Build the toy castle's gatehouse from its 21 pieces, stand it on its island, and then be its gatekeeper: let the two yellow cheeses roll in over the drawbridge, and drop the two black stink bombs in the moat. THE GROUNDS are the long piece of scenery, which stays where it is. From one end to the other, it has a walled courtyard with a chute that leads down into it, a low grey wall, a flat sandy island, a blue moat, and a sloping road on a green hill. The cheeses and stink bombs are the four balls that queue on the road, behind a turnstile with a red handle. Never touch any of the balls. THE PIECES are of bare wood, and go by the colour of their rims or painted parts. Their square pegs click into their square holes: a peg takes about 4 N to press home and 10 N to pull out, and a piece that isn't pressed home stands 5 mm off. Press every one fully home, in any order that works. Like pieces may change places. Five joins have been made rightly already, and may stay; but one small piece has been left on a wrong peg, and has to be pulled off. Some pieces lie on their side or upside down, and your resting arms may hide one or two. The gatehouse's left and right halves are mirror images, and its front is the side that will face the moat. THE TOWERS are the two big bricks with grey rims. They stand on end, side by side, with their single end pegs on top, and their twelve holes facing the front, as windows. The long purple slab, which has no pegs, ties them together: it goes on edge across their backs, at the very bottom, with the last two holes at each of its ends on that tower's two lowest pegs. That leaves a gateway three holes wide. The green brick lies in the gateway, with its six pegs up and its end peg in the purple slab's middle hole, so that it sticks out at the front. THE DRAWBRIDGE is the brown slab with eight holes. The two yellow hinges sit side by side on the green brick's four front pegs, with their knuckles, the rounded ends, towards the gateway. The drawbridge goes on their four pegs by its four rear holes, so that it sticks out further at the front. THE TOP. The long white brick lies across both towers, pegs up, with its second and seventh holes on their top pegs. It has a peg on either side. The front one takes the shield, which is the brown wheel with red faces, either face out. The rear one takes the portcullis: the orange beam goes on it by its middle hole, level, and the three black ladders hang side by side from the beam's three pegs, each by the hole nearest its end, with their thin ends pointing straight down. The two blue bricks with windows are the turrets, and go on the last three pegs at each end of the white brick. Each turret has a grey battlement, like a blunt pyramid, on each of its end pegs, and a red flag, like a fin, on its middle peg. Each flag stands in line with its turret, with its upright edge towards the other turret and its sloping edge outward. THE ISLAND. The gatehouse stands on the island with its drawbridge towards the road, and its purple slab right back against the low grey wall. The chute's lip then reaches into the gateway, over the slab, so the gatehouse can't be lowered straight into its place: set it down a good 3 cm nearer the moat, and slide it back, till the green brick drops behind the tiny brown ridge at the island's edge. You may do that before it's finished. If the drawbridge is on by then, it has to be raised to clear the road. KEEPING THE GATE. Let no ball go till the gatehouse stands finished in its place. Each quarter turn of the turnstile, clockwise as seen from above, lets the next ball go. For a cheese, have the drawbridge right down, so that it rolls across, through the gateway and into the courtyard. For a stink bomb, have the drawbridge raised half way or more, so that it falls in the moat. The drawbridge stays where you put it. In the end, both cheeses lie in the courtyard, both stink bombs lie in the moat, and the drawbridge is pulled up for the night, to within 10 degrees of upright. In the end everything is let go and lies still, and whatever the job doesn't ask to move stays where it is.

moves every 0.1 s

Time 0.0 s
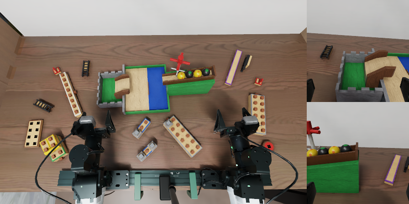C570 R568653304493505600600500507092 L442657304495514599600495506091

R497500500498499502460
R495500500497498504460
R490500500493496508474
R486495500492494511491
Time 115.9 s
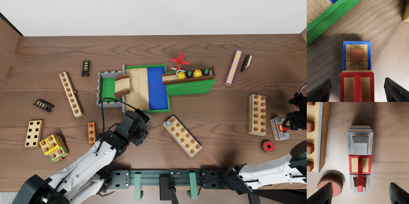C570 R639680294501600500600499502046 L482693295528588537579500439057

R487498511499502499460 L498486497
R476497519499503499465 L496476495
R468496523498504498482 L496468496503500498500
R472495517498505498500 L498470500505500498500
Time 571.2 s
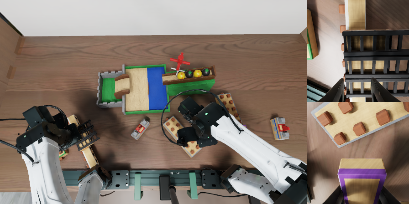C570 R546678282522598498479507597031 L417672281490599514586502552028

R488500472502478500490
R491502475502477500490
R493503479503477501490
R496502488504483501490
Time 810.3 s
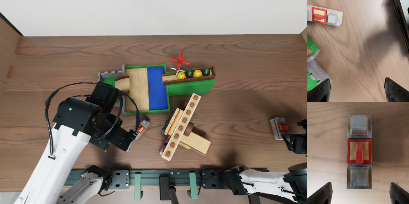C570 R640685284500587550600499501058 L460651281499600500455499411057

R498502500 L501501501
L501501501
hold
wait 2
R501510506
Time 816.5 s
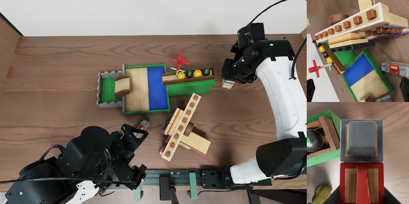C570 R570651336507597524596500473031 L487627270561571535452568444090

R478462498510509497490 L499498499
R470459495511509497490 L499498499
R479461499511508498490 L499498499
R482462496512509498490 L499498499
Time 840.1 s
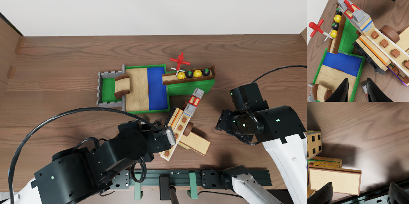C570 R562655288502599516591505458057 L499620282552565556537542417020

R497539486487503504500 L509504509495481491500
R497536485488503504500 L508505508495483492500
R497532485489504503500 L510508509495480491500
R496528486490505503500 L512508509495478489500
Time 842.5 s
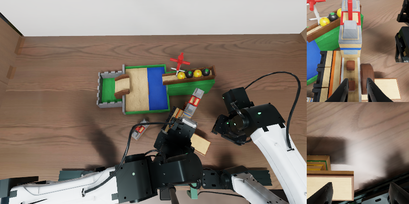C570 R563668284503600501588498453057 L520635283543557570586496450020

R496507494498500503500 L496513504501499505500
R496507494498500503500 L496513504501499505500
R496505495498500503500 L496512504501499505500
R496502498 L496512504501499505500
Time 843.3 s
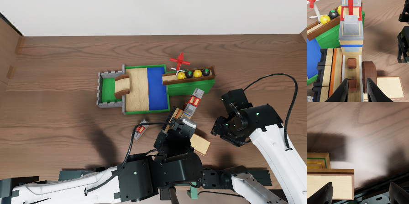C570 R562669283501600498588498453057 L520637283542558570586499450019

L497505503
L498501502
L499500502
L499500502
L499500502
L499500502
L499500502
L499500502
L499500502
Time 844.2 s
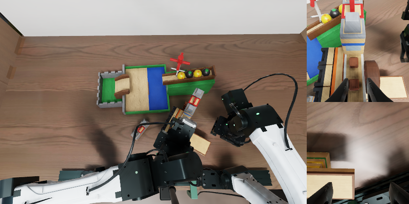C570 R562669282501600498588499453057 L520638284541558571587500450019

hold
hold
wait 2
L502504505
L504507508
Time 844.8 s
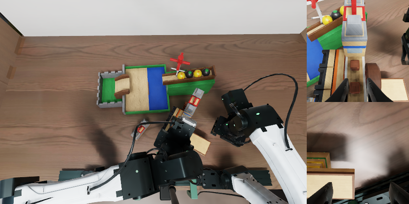C570 R562669282501600499588499453057 L520638285540557572587500451019

L504509509
L504509506
L504507504
L505507503
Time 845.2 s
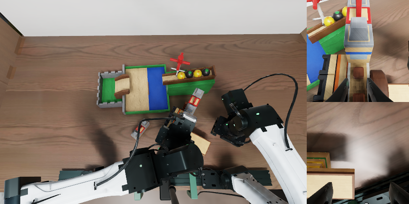C570 R562669282501600499588499453057 L521640288539557573588501452019

L506507503
L506508503
L505507502
L504505499
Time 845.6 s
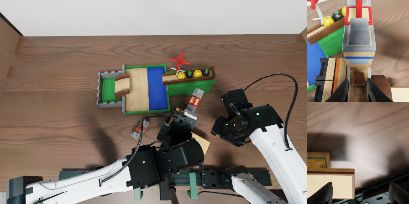C570 R562669282501600499588499453057 L522642290539557573588501452019

L503503498
L503502497
L502502497
L502502497
L502501497
L503501497
L503501497
L503501497
L503501497
L503501497
L502500498
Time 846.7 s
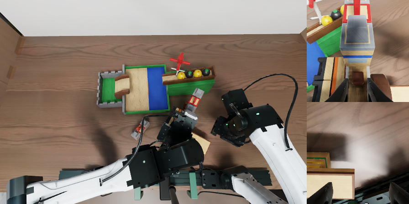C570 R562669282501600499588499453057 L522642290539557572587501451019

L502500498
hold
hold
hold
L501501502
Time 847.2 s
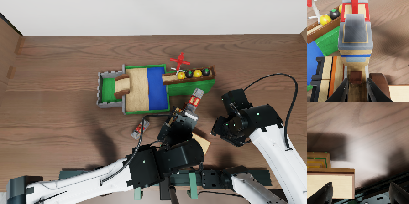C570 R562669282501600499588499453057 L523642290540558571587501451019

L502503505
L502505507
L501507506
L501507506
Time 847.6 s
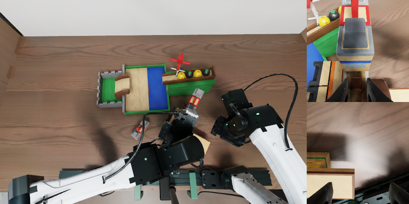C570 R562669282501600499588499453057 L524643292541557571587500451019

L501506506
L500505504
L500504501
L500504500
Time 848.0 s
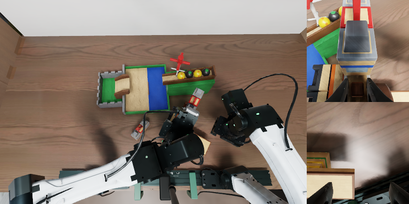C570 R562669282501600499588499453057 L524644293540557571587500451019

L500504500
L499504500
L499503500
L499503500
L499503500
L499503500
L499503500
L499503500
L500503499
L500502499
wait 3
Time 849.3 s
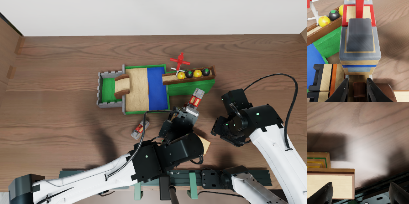C570 R562669282501600499588499453057 L524644293540558571587500451019

L500501499500499500481
L500501499500499500481
L500500500500499500488
L500500500500499500488
L500500500500499500488
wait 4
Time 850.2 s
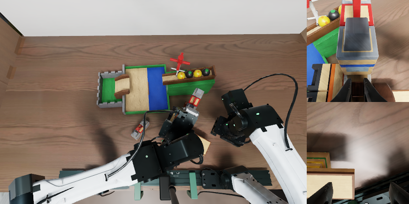C570 R562669282501600499588499453057 L524644293540558571587500450013

R502498500498498501460
R503496499496497502460
R504498500493493504465
R505499501490489507483
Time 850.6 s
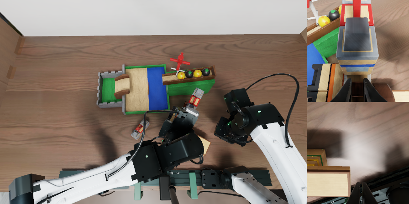C570 R564670281499600492589497454001 L524644293540558571587500451013

R505500504489485511500
R505500504490482514500
R504501505491480518500
R503502505492480521500
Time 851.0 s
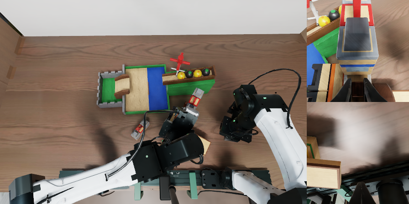C570 R567672280487596476593503463000 L524644293540558571587500451013

R502503506495481523500
R502503505497482525500
R501503506500484527500
R501503507502485528500
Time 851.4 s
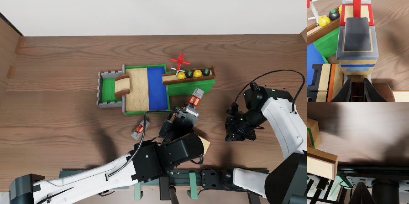C570 R568675279469588465594523473000 L524644293540558571587500451013

R501503508505487529500
R501503509507488529500
R501503509510490529500
R500503509512492529500
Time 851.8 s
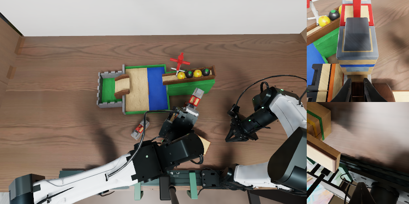C570 R570678278448577464585548479000 L524644293540558571587500451013

R500503509514494528500
R499504508514496528500
R498505507515498527500
R496506506516499527500
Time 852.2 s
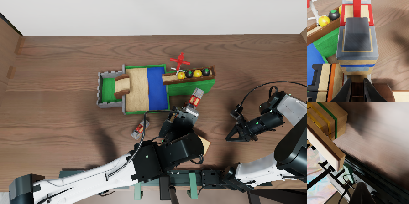C570 R571680280430565471570570486000 L524644293540558571587500451013

R490508502516501526500
R486510500516503526500
R481511500513502519500
R480510501510501512500
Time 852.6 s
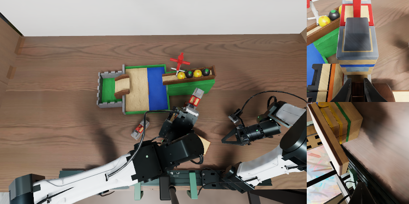C570 R567684278417551480554584493000 L524644293540558571587500451013

R481507501507501507500
R482505500504501505500
R485504500502501505500
R490502501502500504500
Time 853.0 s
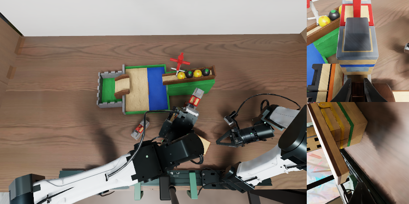C570 R562687278415549482551586495000 L524644293540558571587500451013

R491501502501500503500
R490502501
R489503500
R489503500
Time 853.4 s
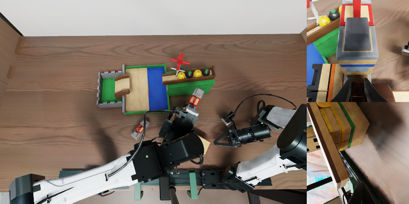C570 R560688277415549482550587497000 L524644293540558571587500451013

R491502501
R493501501
R496500502
R497499502
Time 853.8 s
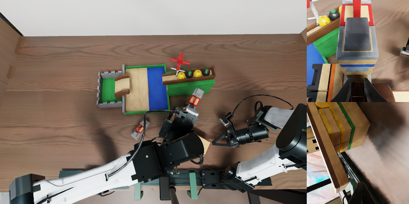C570 R559688277414548482550587496000 L524644293540558571587500451013

R497499502
R497499502
R497499502
R497500502
R497500502
R498500501
hold
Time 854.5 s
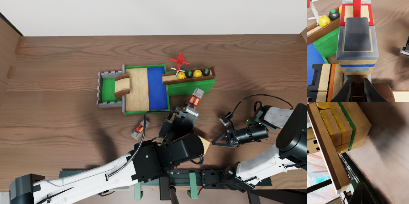C570 R558688277414548482549587496000 L524644293540558571587500451013

hold
hold
hold
hold
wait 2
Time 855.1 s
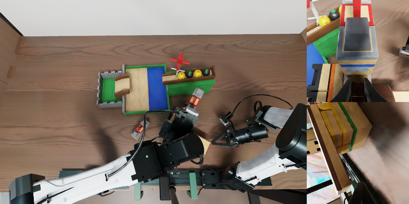C570 R558688278414548483549587496000 L524644293540558571587500451013

hold
hold
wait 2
R492504499
R485508497
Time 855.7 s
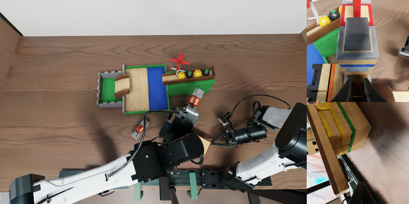C570 R557690277414548482549587498000 L524644293540558571587500451013

R481508496
R481506497
R486497498498503500500
R491488497498503500500
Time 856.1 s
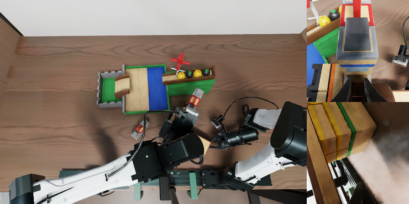C570 R551692275414547481548587497000 L524644293540558571587500451013

R496479501500503499500
R497472501
R496470502
R495471505
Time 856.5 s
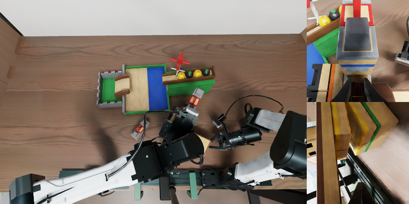C570 R549684274413546481548588495000 L524644293540558571587500451013

R494472509
R494471512503501499500
R492472514503502499500
R489472516503503499500
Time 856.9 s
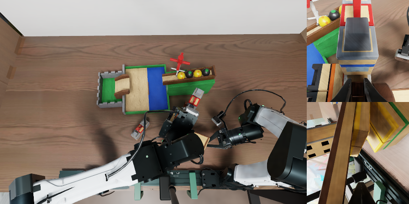C570 R547677275414547479549587496000 L524644293540558571587500451013

R487473518502503500500
R485473519502504500500
R483474519502504500500
R482474520502504501500
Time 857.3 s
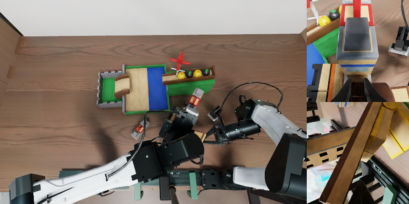C570 R541671278415548479550587497000 L524644293540558571587500451013

R484477518501504501500
R487479517501505501500
R492483514502505501500
R496486512503504501500
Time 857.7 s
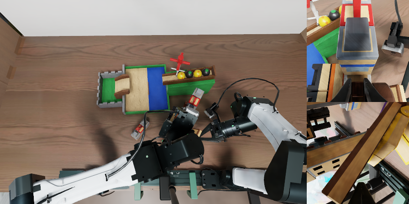C570 R538668280415547478550587493000 L524644293540558571587500451013

R498489511504503501500
R499489511505502501500
R501491510506502501500
R504493508506502501500
R506495507506502501500
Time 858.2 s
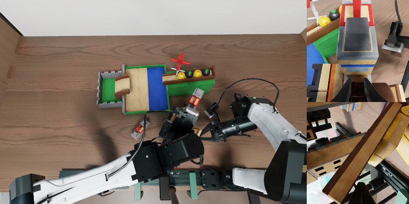C570 R538668280414547479549587493000 L524644293540558571587500451013

R507496505506501501500
R508498503505501500500
R507498502504500500500
R505499501
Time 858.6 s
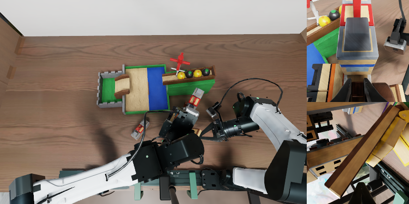C570 R539667281414547482548587495000 L524644293540557571587500451013

R504499501
R504499501
R504499501
R504499501
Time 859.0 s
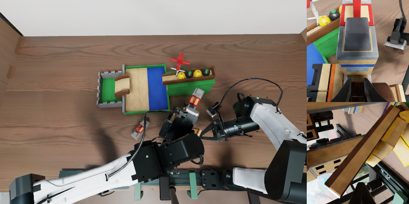C570 R539667281413547481548588496000 L524644293540557571587500451013

R504499501
R504499501
R503499501
R502500501
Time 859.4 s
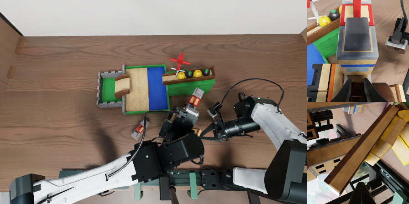C570 R540667281413547482548588496000 L524644293540557571587500451013

R501499501
R501499502
R501499502
R501499502
R501499502
R501499502
R501499502
R501499502
R501499502
R500499502
R500499501
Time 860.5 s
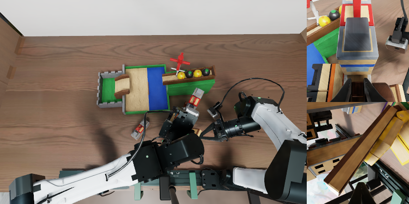C570 R540667281414547482549587496000 L524644293540557571587500451013

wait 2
R507495502
R515491503
R526491509504499498500
R533494512507497497500
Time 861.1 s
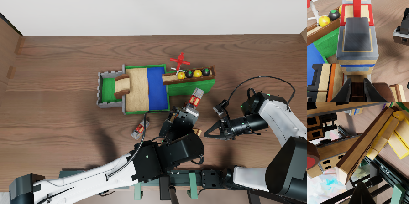C570 R546663283413547484549587494000 L524644293540557571587500451013

R533503511511492491500
R530512508514488486500
R526516503513485483500
R525518502511484481500
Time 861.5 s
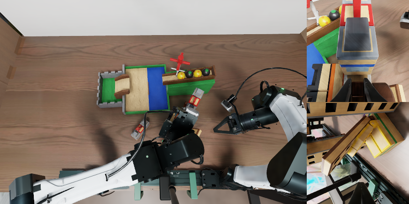C570 R555665287422560483559580511000 L524644293540557571587500451013

R525517502510484479500
R524516502509485478500
R524514503509486477500 L500494501501500499490
R523511504509486477500 L500488502502499498490
